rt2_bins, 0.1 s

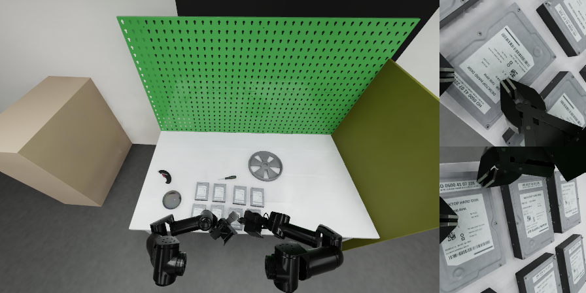R 287 -105 44, 22 70 -68, 96 -29 1, 0. L 247 -32 44, 29 -31 -91, -73 -69 0, 3. Camera -51 15 1299, 62 3 -79, 4 -100 0

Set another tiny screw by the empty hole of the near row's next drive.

0 128 128 128 128 128 128 255 128 128 128 128 128 128 217
